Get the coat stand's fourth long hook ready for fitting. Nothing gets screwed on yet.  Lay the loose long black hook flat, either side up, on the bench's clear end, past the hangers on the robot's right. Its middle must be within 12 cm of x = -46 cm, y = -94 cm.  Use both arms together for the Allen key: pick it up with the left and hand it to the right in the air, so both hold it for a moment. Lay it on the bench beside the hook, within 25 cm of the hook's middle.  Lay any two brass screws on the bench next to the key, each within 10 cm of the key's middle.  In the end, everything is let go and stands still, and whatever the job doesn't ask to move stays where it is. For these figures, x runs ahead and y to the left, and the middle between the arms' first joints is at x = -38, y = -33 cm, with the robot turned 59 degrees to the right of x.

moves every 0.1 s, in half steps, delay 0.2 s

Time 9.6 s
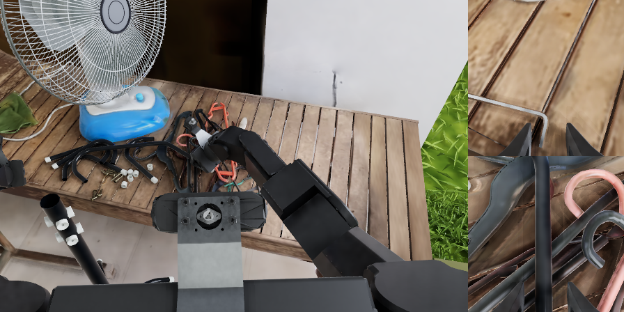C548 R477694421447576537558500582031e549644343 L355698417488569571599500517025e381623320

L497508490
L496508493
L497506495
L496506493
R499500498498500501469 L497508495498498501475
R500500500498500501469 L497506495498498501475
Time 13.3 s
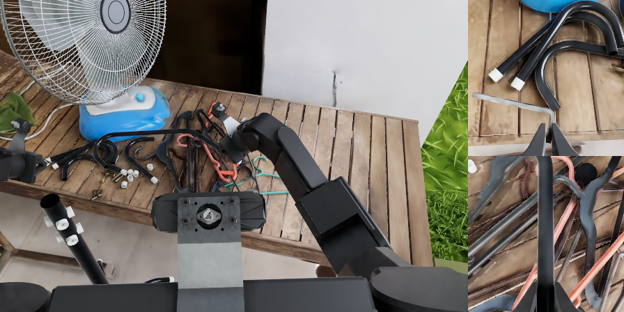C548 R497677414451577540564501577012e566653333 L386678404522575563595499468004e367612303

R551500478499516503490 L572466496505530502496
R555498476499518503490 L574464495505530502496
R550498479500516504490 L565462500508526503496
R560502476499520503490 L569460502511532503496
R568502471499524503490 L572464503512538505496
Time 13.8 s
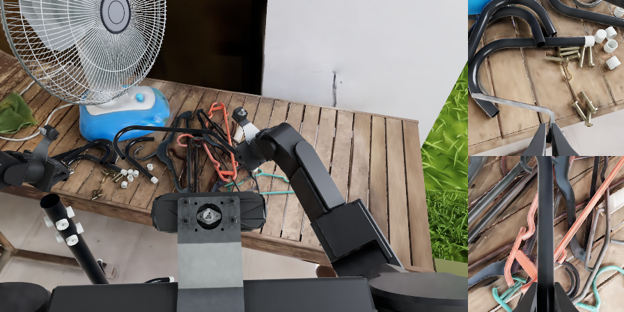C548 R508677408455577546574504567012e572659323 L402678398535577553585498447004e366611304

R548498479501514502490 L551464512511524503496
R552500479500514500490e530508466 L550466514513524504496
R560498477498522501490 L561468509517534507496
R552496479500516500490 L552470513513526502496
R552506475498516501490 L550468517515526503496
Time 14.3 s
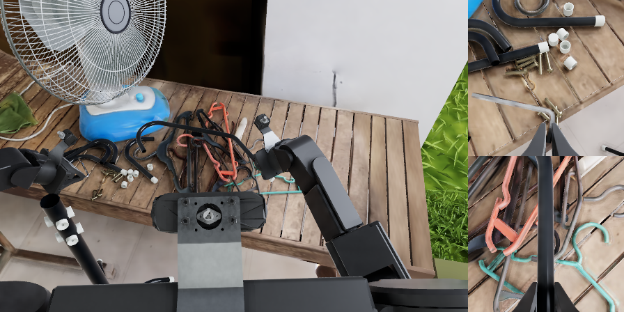C548 R520677403461577551584506554012e577663314 L412677394543577547570505428004e367610305

R560502476499520503490 L549468515519532506496
R549500481501516502490 L540470515513522504496
R556504478497516499490 L542470516515522503496
R563500474498520501490e532500461 L548470513519532506496
R552498479501516502490e533498469 L542470516515524503496
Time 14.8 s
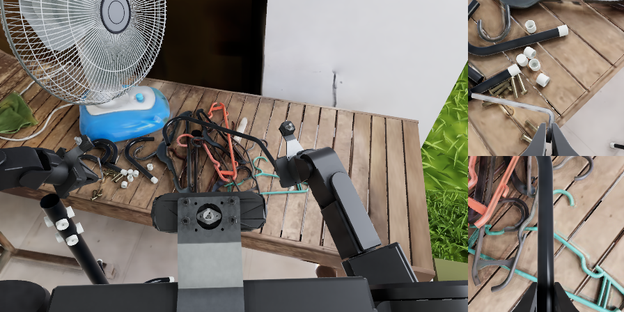C548 R532678397468578554591509541012e583666304 L421677392549576542551515415004e369611308

R556504478499516498490 L543468518516524505496
R559500474499520503490 L543470514520532508496
R543500478499514503490 L540468515515524503496
R552504475497516499490 L541468517516524505496
R563500474498522501490 L544470515522532507496
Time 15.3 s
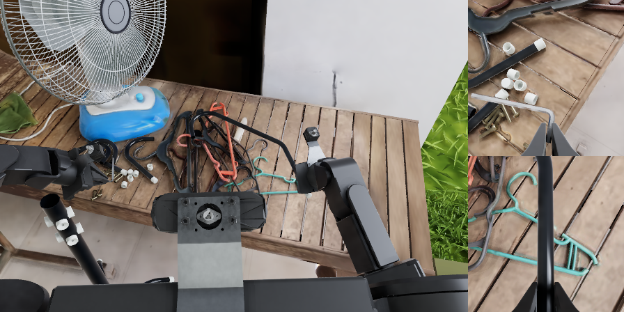C548 R544678391475578558595510528012e588666297 L427677391553576538532524408004e370611311

R552496479500516500490 L540470515515522503496
R557506475497516499490e533490467 L541470514515524503496
R563502474498522501490e533490465 L543470514519532506496
R551500476499514498490 L536470517516522505496
R548504475498514501490 L542468516518524504496
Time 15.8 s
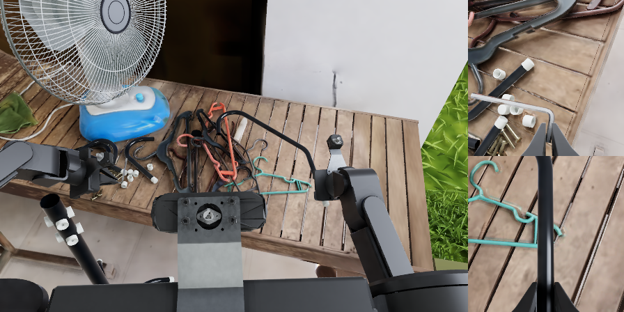C548 R556678386483578560598512513012e591667289 L433677390556576534511534407004e372611314

R559500474499520503490 L542472512522534507496
R547500478499516503490 L537470515515524503496
R552504475497516499490 L543466514515524503496
R560500473498520501490e526486468 L544470511519532506496
R551498478500516500490e529484474 L538472512516524505496
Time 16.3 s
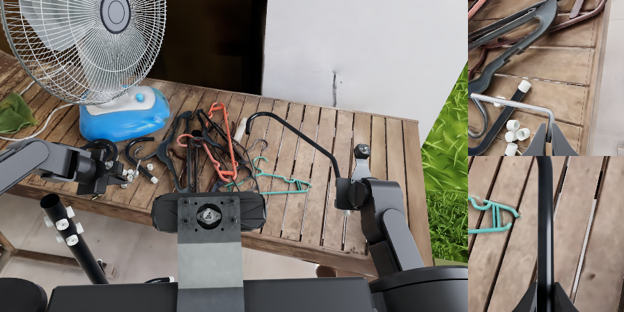C548 R567679380490579560599513499012e596665281 L438677390558576530490543410004e374610318

R555502476497514499490 L543470514516526505496
R559500474499520503490 L542472512520532508496
R549502477498516501490 L537468515515524503496
R552508475497514499490 L542468512516526505496
R560510473498518501490 L538472512521532509496
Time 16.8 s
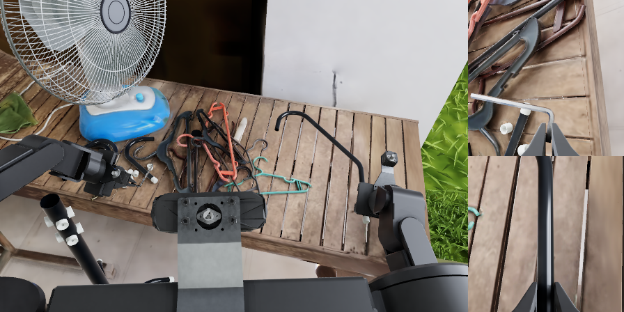C548 R581680374499580559597515483012e600663274 L445678389560577523467550420004e376609322

R553508477499516498490 L540470511515524503496
R544520477497510499490e518486470 L542470512515526503496
R546526480500510500490e517486468 L541472510520534508496
R558546472496510497490 L548472511523538509496
R551556473496508500490 L552468509522536507496
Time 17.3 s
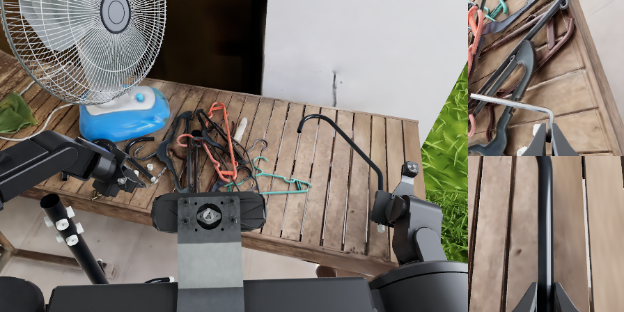C548 R589681370503580560595516475012e601662268 L449678388559579519450554432004e379608325

R533542481494504501490 L536472508514524506496
R530534484 L531472508514522506496
R527530491 L532472513517526507496
R529532487 L537472510515524503496
R525528487 L531472511513518502496
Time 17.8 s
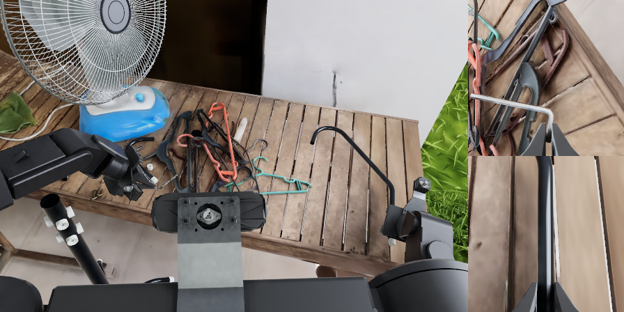C548 R595689367504580560595516472012e603661262 L455678387557581514433556452004e382606330

R520522492 L525474509513518504496
R518518495 L525472514514520506496
R517522493 L531470511513522504496
R514518493 L525470514513516502496
R511518492 L518472513510510502496
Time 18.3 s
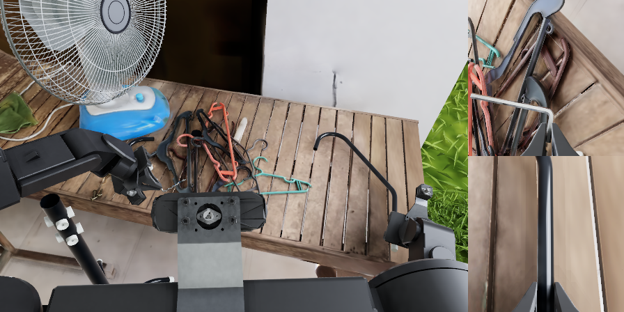C548 R598694366505580559595515471012e603660260 L460678387556582511424556467004e385604333

R511520494 L515472512510510502496
R509522495 L518472513510510502496
R508518494 L518470513507508501496
R506512495 L516470514507506501496
R503510494 L513470516507506501496
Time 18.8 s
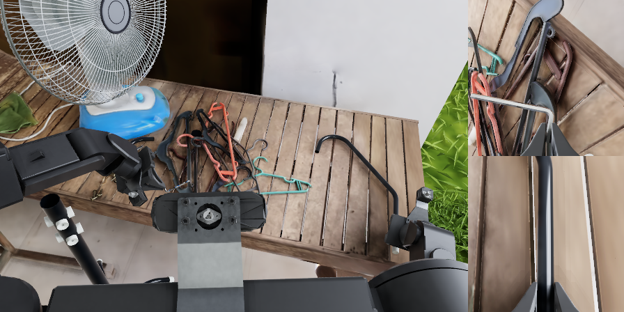C548 R599696365506580559595515471012e603660260 L461678387556582510422556471004e386604334

R503510494 L512470514506506499496
R503510494498500501515 L513472516507504501496
R503510494498500501515 L511478512506502499496
R504508495500502500513 L508490503
R504506495 L501496502
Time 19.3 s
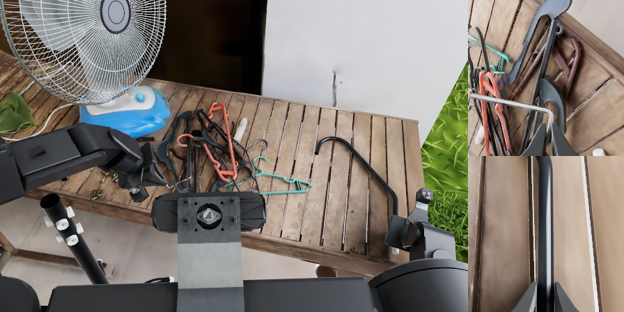C548 R599697365505581559595515471018e603660260 L463676388556582511422556473004e386602335

R503506496
R501504497
hold
hold
hold
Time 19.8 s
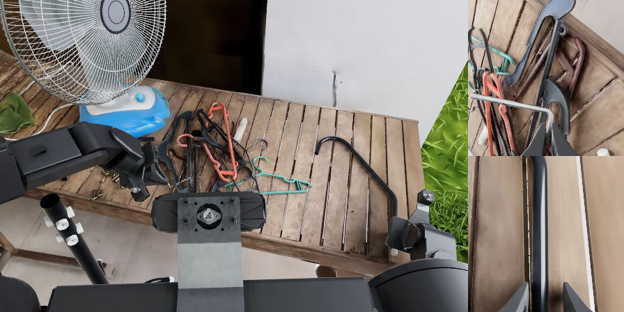C548 R600697365506581559594515471024e603660259 L463675388556582511422557474004e387602335

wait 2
R498470496
R496438493499498498500
R470424502507482492500
R447428514514468484500
R435454514513464482515
R422474511510460484515
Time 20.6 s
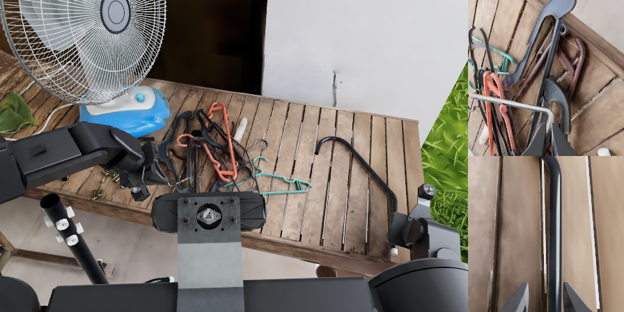C548 R597689364504580560596514476024e604659259 L463675388556582511422557474004e387602335

R426482509510462484509
R430480512511462483500
R426478514511462483500
R427476516511462483500
R428470522512462485500
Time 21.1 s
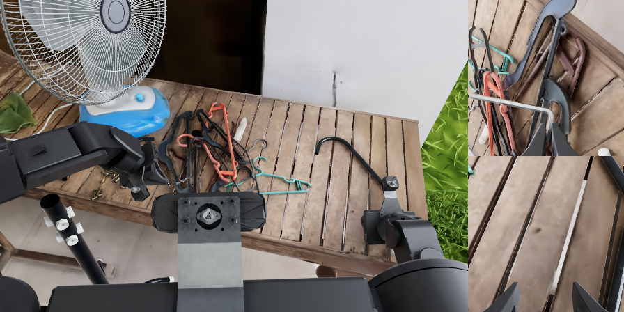C548 R578685366493575566599500510038e607657262 L463675388556582511422557474004e387602335

R431468523513462482500
R430470521513462482500
R426472518514462484500
R429472519514462484500
R430474516512464485500
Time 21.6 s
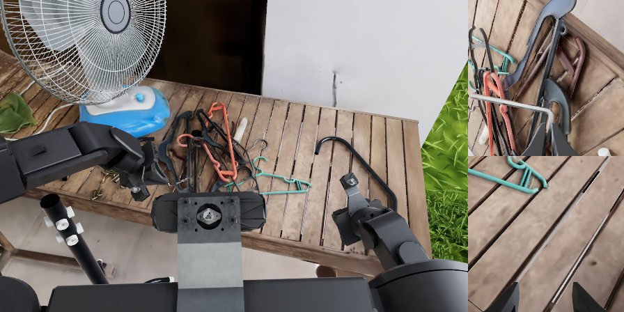C548 R563681369483571569592486537038e610655269 L463675388556582511422557474004e387602335

R431472518513464482500
R430472516514462484500
R430472516514462484500
R434476516513464482500
R434478516511464483500
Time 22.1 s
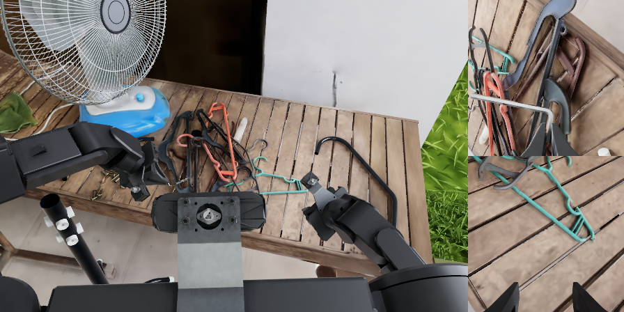C548 R545677372470567567573471562038e609655280 L463675388556582511422557474004e387602335

R433480519511466483500
R434482521512466485500
R428482517510464486500
R431482518511466483500
R431482520512466485500e469494570
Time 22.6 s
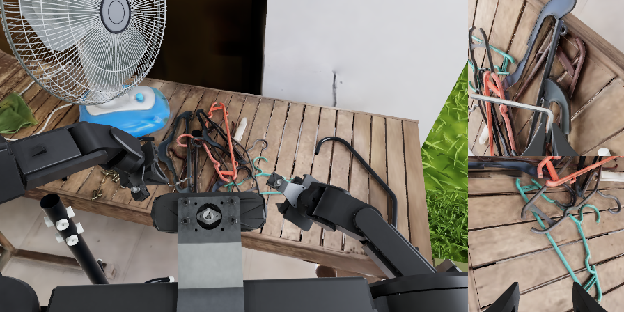C548 R527673375457567561542455579038e606653297 L463675388556582511422557474004e387602335

R431482518512464485500
R432484517510466486500
R432484522512466485500
R434486525512466485500
R434490525511466483500
